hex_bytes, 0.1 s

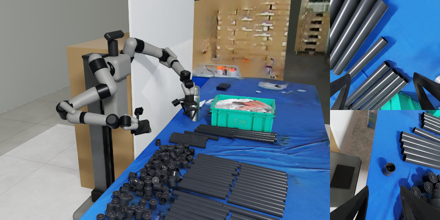R -103 711 1606, 38 61 70, 92 -29 -25, 44. L 149 695 1819, 1 100 1, -31 -1 95, 89. Camera 826, 0 34 94, 100 0 0

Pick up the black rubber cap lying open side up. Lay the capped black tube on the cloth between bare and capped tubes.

7EA80F8617D786C8B78057F17B98027F4811876020
